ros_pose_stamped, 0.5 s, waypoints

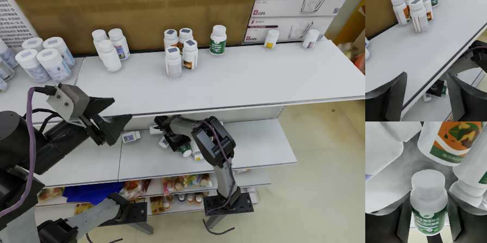R 294 -57 27, 25 -17 -95, 40 -88 26, 49. L 134 106 559, 71 -71 2, -70 -70 -16, 60. Camera -162 -29 911, 57 -4 -82, -8 -100 -1
right_pose: {position: {x: 0.2944, y: -0.0569, z: 0.0268}, orientation: {x: 0.963, y: 0.221, z: 0.102, w: 0.112}}
right_gripper: {position: 0.0490}
left_pose: {position: {x: 0.1344, y: 0.1063, z: 0.5594}, orientation: {x: 0.623, y: -0.320, z: 0.679, w: 0.218}}
left_gripper: {position: 0.0598}

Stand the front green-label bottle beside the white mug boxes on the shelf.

right_pose: {position: {x: 0.2625, y: -0.0627, z: 0.1103}, orientation: {x: 0.958, y: 0.215, z: 0.166, w: 0.096}}
right_gripper: {position: 0.0074}
left_pose: {position: {x: 0.0783, y: 0.1420, z: 0.5094}, orientation: {x: 0.630, y: -0.390, z: 0.651, w: 0.162}}
left_gripper: {position: 0.0608}
